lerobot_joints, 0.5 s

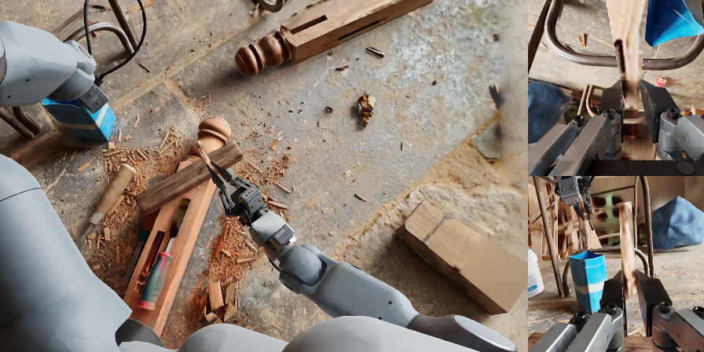R joints -38 83 -57 64 31 33 11, 388 296 266, 51 86 6, 86 -51 -6, 11. L joints -58 -44 159 -83 -9 16 14, 497 676 320, 39 52 -76, -88 46 -13, 15. Camera 89 81 1199, 32 10 -94, 30 -95 0
{"right_j1.pos": -37.5, "right_j2.pos": 82.6, "right_j3.pos": -56.9, "right_j4.pos": 63.7, "right_j5.pos": 30.9, "right_j6.pos": 33.5, "right_j7.pos": 10.8, "right_grip.pos": 11, "left_j1.pos": -58.2, "left_j2.pos": -44.3, "left_j3.pos": 158.8, "left_j4.pos": -83.1, "left_j5.pos": -9.4, "left_j6.pos": 16.4, "left_j7.pos": 13.8, "left_grip.pos": 15}

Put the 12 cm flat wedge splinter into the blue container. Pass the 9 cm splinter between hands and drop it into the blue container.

{"right_j1.pos": -38.7, "right_j2.pos": 83.6, "right_j3.pos": -54.9, "right_j4.pos": 66.4, "right_j5.pos": 28.2, "right_j6.pos": 30.0, "right_j7.pos": 11.9, "right_grip.pos": 0, "left_j1.pos": -46.9, "left_j2.pos": -39.1, "left_j3.pos": 151.0, "left_j4.pos": -75.7, "left_j5.pos": 3.0, "left_j6.pos": 17.4, "left_j7.pos": 14.6, "left_grip.pos": 0}
